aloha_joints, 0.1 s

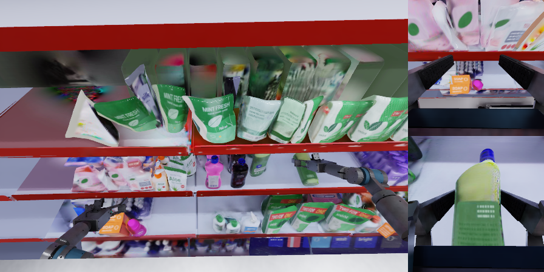R joints 131 -54 -127 -46 56 31 -8, 679 -507 30, 73 2 -69, 2 -100 0, 80. L joints -59 -92 105 -119 24 41 -19, 455 386 67, 76 0 -65, 0 -100 0, 92. Torso joints 110. Base. Camera 49 -1 848, 71 0 -71, -1 -100 -1
[-1.025, -1.608, 1.834, -2.068, 0.410, 0.711, -0.327, 0.99, 2.294, -0.950, -2.211, -0.810, 0.976, 0.535, -0.142, 0.86, 0.110, 0.000, 0.000, 0.000]

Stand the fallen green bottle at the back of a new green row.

[-1.025, -1.608, 1.834, -2.068, 0.410, 0.711, -0.327, 0.99, 2.271, -0.933, -2.197, -0.852, 0.960, 0.518, -0.121, 0.83, 0.110, 0.000, 0.000, 0.000]
